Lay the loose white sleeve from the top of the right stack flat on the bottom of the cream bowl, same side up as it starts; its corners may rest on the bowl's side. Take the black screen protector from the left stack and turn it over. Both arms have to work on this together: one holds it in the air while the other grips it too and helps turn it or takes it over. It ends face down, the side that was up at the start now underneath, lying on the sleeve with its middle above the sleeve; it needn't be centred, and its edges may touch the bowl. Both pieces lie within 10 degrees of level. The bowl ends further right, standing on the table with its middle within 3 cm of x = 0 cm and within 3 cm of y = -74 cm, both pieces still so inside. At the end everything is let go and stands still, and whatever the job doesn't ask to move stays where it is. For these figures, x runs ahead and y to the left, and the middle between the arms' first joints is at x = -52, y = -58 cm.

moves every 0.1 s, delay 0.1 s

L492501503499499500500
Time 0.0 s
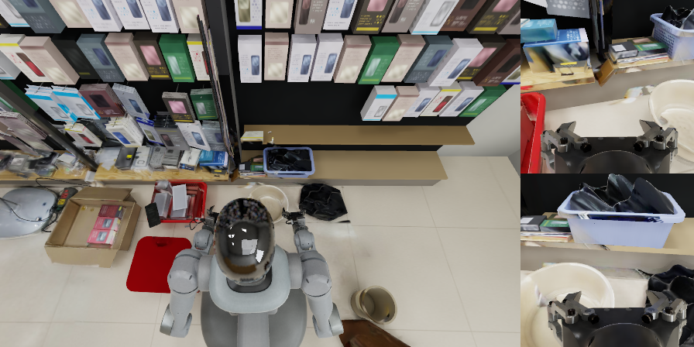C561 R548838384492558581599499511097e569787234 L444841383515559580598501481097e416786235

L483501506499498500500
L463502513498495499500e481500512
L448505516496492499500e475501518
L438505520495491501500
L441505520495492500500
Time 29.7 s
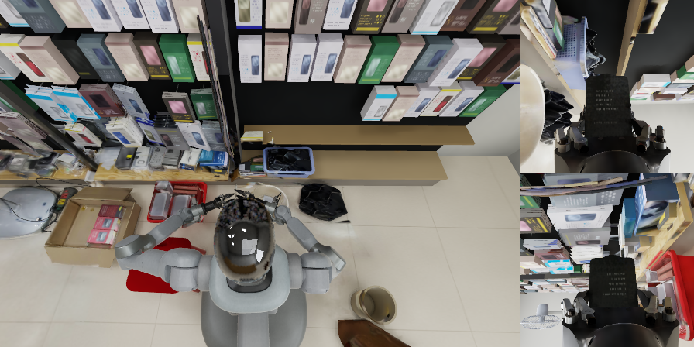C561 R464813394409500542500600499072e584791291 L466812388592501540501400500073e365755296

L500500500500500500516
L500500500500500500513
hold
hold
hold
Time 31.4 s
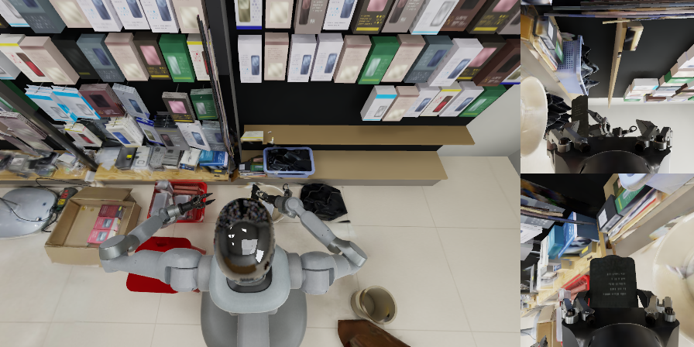C561 R494828398434560546562578487072e602777295 L436804384592500539500400500088e357742292

R526527510497502476500 L486501499
R521527510497502477500 L493501500
R523531509496503476500 L496502500
R519533507496503476500 L498502500
R517534507496503476500 L498502500e499494506
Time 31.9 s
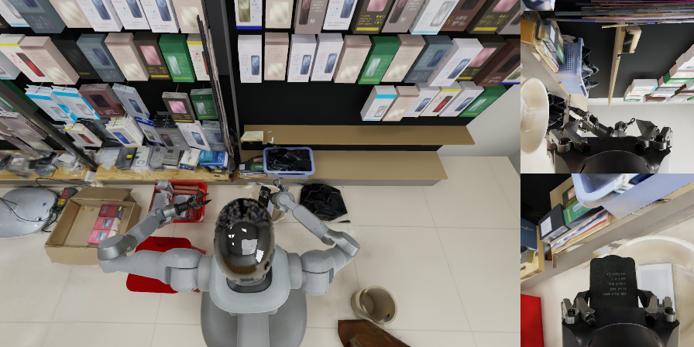C561 R508843403470585544588542479072e596778306 L432804384592501539501400500088e357740292

R512537505496502477500 L498502500e499493507
R510538505496502477500 L498501500
R505534502496502481500
R501527501497502485500
R500520501498501492500
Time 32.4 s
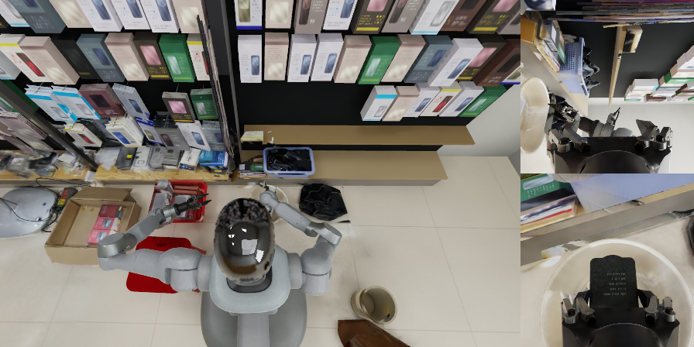C561 R515860405507591540596504473072e581782317 L432804383592501539501400500088e357739293

R499515501
R502508502
R501503501
hold
hold
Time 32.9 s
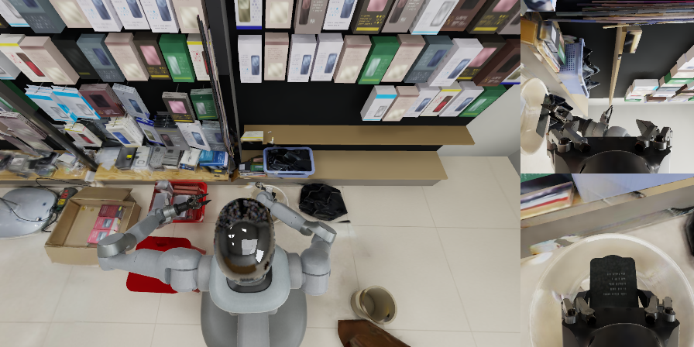C561 R515865406511592539596500472072e576783319 L431804384592501540501400500088e357738293

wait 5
R500509500
R499518499501500499500
R500531497
R499539495
R502541496
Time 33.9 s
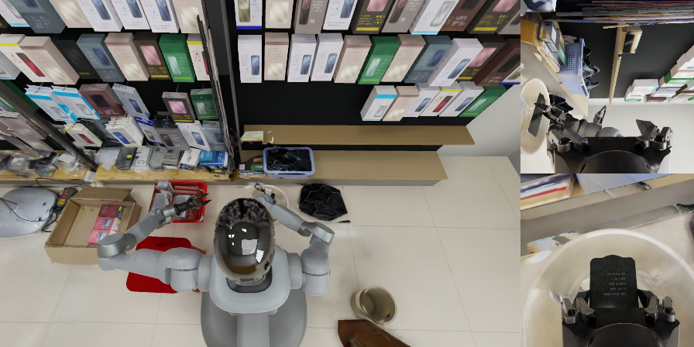C561 R514873406512591540596500473072e573784319 L431804384592501540501400500088e357738293

R502539497
R501532497
R501527496
R501519497
R501515497
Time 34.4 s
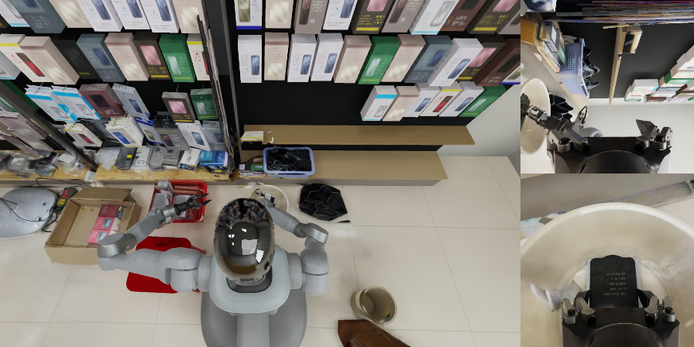C561 R514888406512591540596499473072e568786319 L431804384592501540501400500088e357738293

R500509498
R500507498
R500504498500500500514
R500502498500500500512
R500501497499500500510
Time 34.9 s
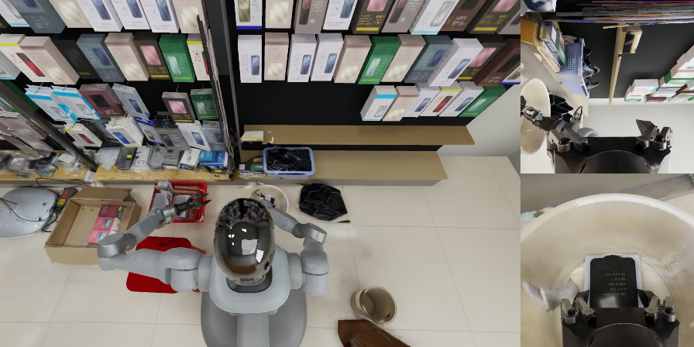C561 R515891406512591540596499472078e566787319 L431804384592501540501400500088e357738293

R500501498
R500501498
hold
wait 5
R500492499
R500484499
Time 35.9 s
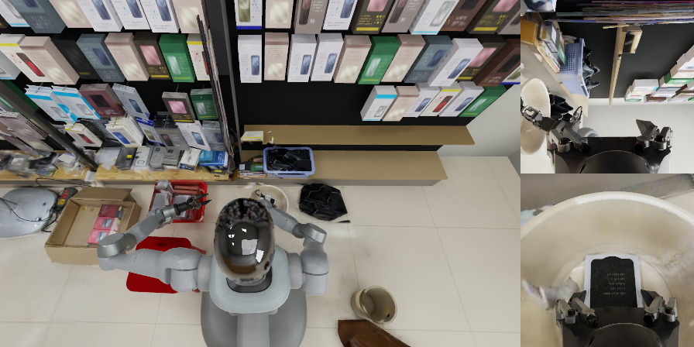C561 R515891405513591539596499472084e567787318 L431804384592501540501400500088e357738293

R502474499501500501494
R506468498501500501494
R511461495501502505488
R513456494502503509488
R522456491503504510488
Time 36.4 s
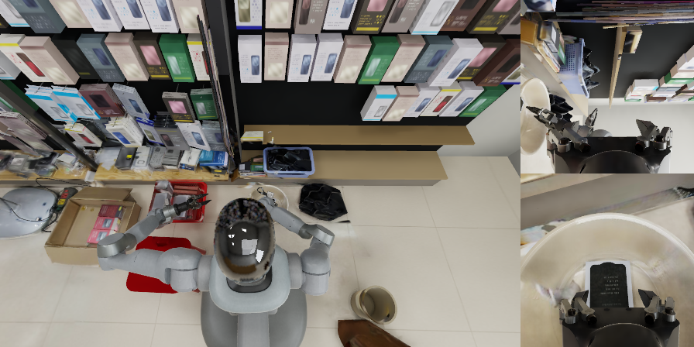C561 R517877403509592539596503471075e577785315 L431804384592501540501400500088e357738293

R527458488503504510488
R536470483503504510488
R541479481503504510492e546485458
R547494477502504509500e542483455
R545500478502504509500
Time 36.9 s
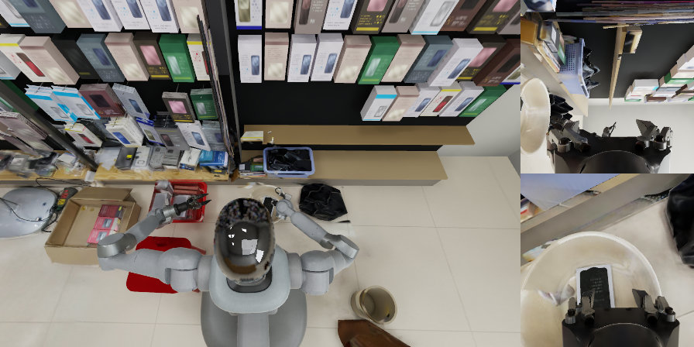C561 R531862395494590542591523465058e598779300 L431804384592501540501400500088e357738293

R540506482502503506500
R532509486502503505500
R519509491501502503500
R514508494500501501500
R506503499
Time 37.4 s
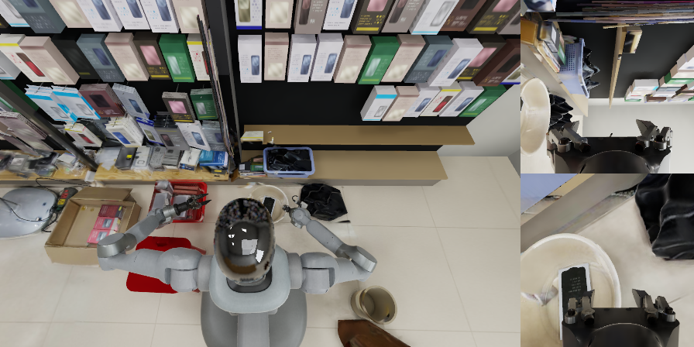C561 R545865388486588545586533462058e610771287 L431804384592501540501400500088e357738293

R504502499
hold
hold
R498508501
R496516502
R493521501500500500483
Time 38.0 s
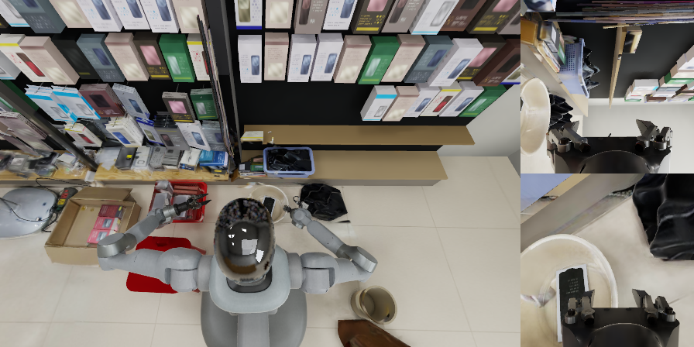C561 R546868388486588545586533462058e610772287 L431804384592501540501400500088e357738293

R492522502500500500483
R493517502500500500477
R495511502500500500486
R498505502500500500461
R499501502500500500467
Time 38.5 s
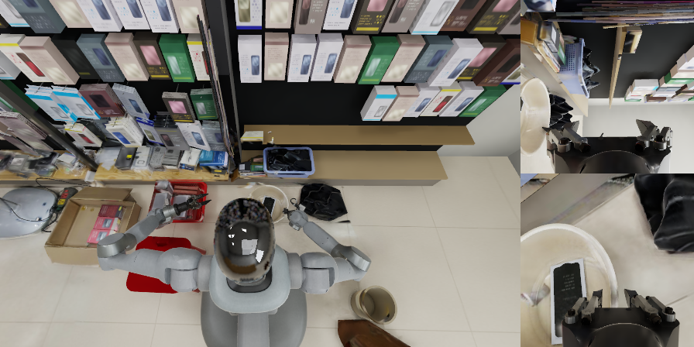C561 R543876388486588545586533461027e606776288 L431804384592501540501400500088e357738293

R499499502500500500479
R499499501500500500492
R499499501501500500493
R499499501501500500494
R499499501500499500494
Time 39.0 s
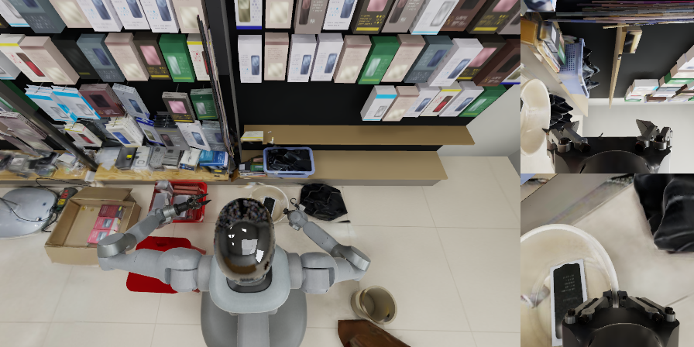C561 R543876389486588545586533461007e606776288 L431804384592501540501400500088e357738293

R499491501
R499482501
R499484503
R498491505
R499497503
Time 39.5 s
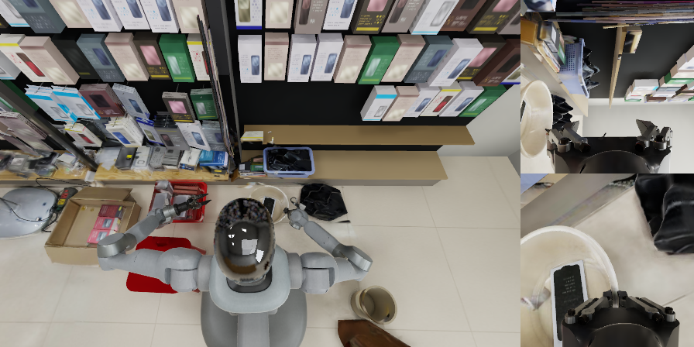C561 R543873388486589544586533461007e607775288 L431804384592501540501400500088e357738293

R499497503
R499497503
R499497503
R499498502
R499498502
hold
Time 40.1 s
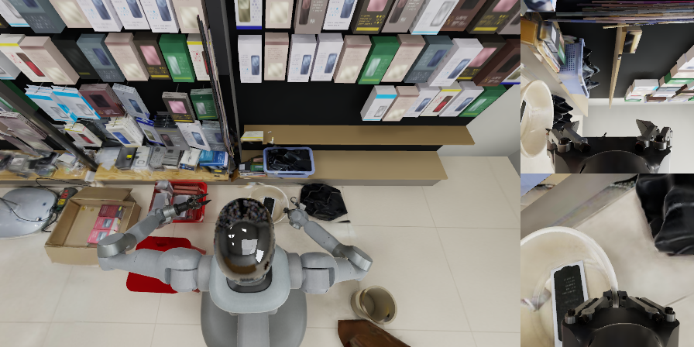C561 R543872389486588545586533462006e608774288 L431804384592501540501400500088e357738293

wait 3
R504499501
R509499502
R521498506
R531499508
R538500510
R538501509
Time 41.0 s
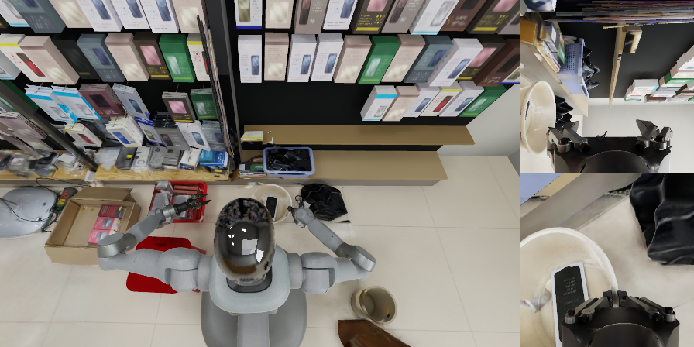C561 R551871391485588545586534462006e610772288 L431804384592501540501400500088e357738293

R532506507
R527510506
R516511503
R509510501e496505497
R503508500e495506497
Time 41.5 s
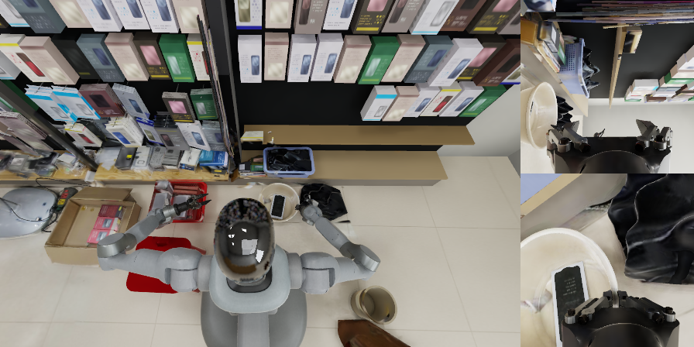C561 R562874394486588545586533462006e613769288 L431804384592501540501400500088e357738293

R500507499
R500505498500500500529
R500504497500500500529
R500503497499500500523
R501503497499500500507
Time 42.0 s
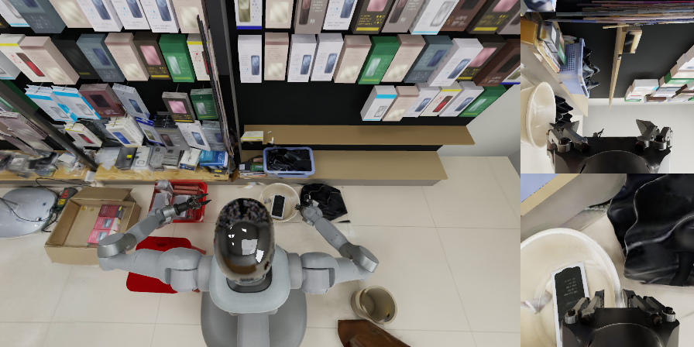C561 R563875395485588546586534462030e611770287 L431804384592501540501400500088e357738293

R501503497
R501503498
R501503497
R501503497
R501503497
R501503497
R501503497
R501503497
R501503498
R501502499
hold
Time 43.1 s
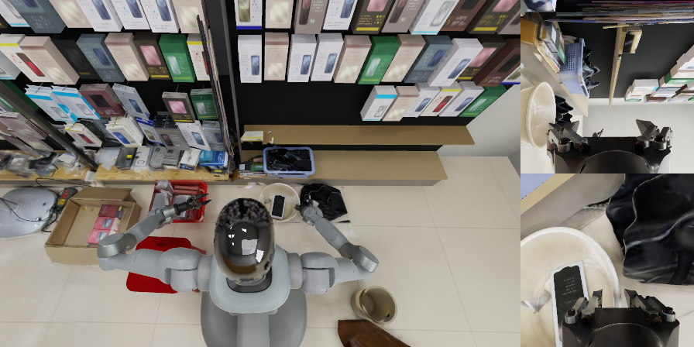C561 R563876395485588545586534462033e612770287 L431804384592501540501400500088e357738293

R502492498
R505484497
R511469497
R515460496
R514462497
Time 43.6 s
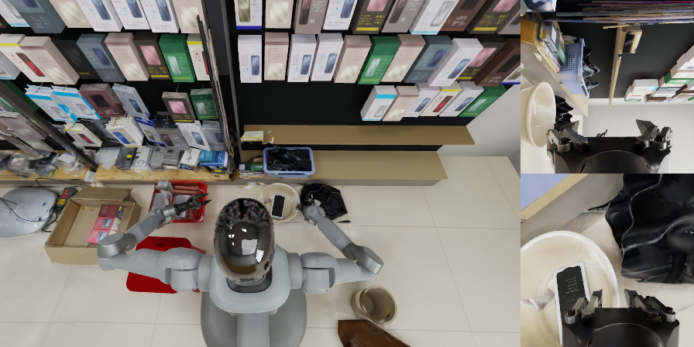C561 R565868393485588544586534461033e615766286 L431804384592501540501400500088e357738293

R512469498
R506484498
R503493500
hold
hold
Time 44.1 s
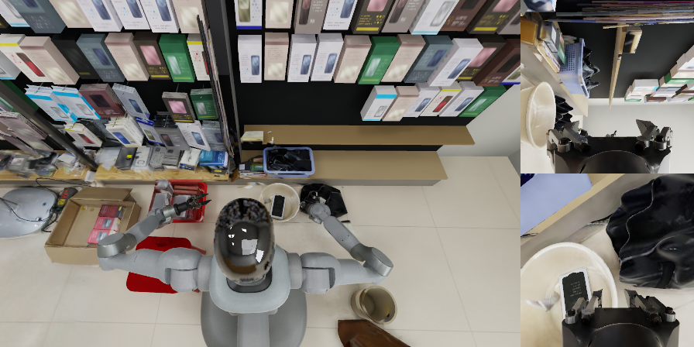C561 R569858392485588545586534462033e620759283 L431804384592501540501400500088e357738293

hold
hold
hold
hold
hold
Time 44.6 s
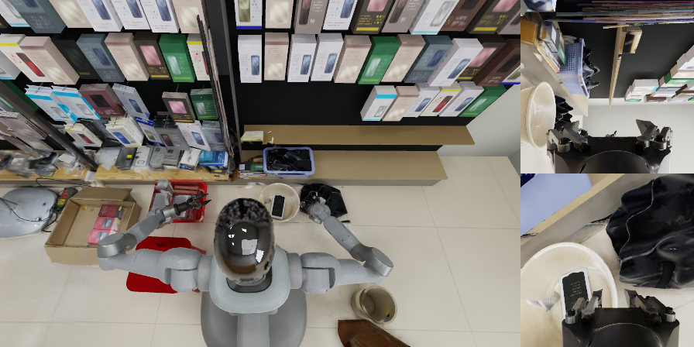C561 R569858392485588545586534462033e620759283 L431804384592501540501400500088e357738293

hold
hold
hold
hold
hold
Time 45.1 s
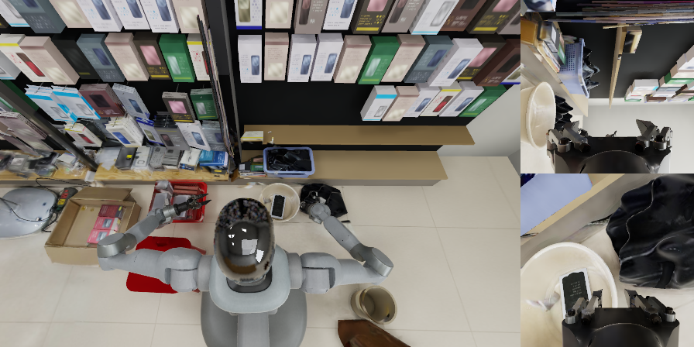C561 R569858392485588545586534462033e620759283 L431804384592501540501400500088e357738293

hold
hold
hold
hold
hold
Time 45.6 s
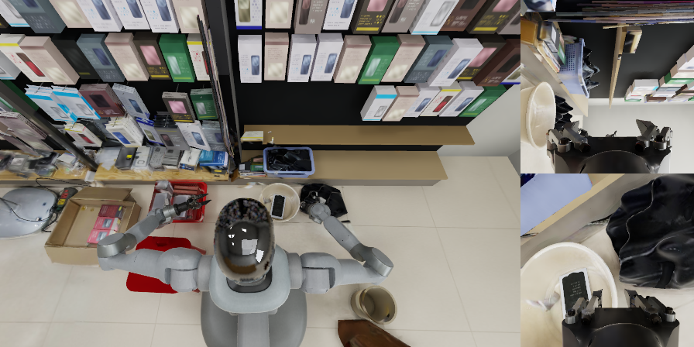C561 R569858392485588545586534462033e620759283 L431804384592501540501400500088e357738293

done
